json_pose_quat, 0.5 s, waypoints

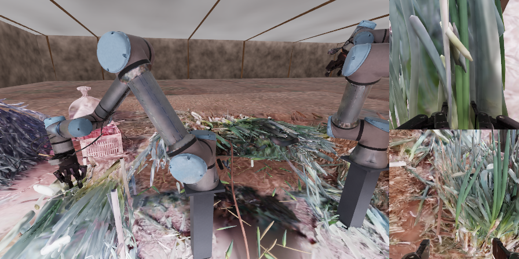R 375 -501 563, 49 0 -87, -4 100 -2, 88. L 130 1006 104, -13 -13 -98, 10 98 -15, 34. Camera -711 627 628, 93 -19 -32, -20 -98 0
{"right": {"position": [0.375, -0.501, 0.563], "rotation": [0.253, -0.020, 0.967, -0.005], "gripper": 0.088}, "left": {"position": [0.130, 1.006, 0.104], "rotation": [0.062, -0.054, -0.994, 0.070], "gripper": 0.034}}

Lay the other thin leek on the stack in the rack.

{"left": {"position": [0.148, 0.992, 0.203], "rotation": [0.061, -0.055, -0.994, 0.069]}}
